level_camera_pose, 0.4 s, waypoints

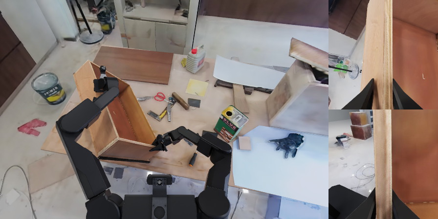R -78 1104 464, -89 24 -38, -39 0 92, 17. L -378 834 720, -64 68 37, 76 51 39, 25. Camera 1278, 0 82 57, 100 -1 0
R481776366411524462461500592017 L405708430436568537576551539025

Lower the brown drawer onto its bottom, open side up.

R479776365413531462460499592000 L399711427441571538580544540000
